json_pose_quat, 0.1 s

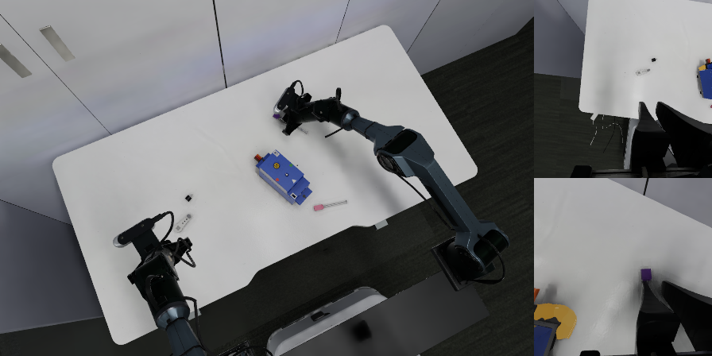R 581 -113 20, 45 31 -84, 58 -81 1, 27. L 298 352 271, 30 5 -95, 15 -99 0, 20. Camera 132 192 1229, 23 -13 -96, -43 -90 2
{"right": {"position": [0.581, -0.113, 0.020], "rotation": [0.081, -0.912, -0.296, -0.274], "gripper": 0.027}, "left": {"position": [0.298, 0.352, 0.271], "rotation": [0.013, -0.985, -0.075, -0.154], "gripper": 0.020}}

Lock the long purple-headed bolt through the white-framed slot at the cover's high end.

{"right": {"position": [0.576, -0.109, 0.018], "rotation": [0.083, -0.912, -0.302, -0.264], "gripper": 0.026}, "left": {"position": [0.298, 0.351, 0.271], "gripper": 0.019}}
